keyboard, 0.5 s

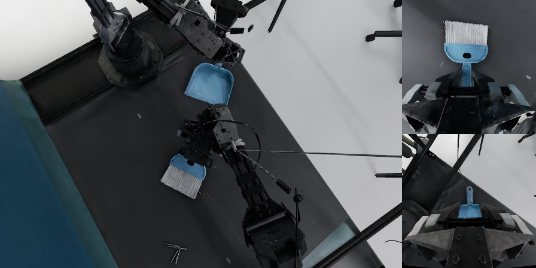R 61 672 385, 17 88 45, 93 1 -36, 51. L -12 758 87, -26 89 -37, -90 -9 42, 23. Camera 792, 0 98 18, 100 0 0

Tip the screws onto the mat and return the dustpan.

L> d1 f11 w1 x23
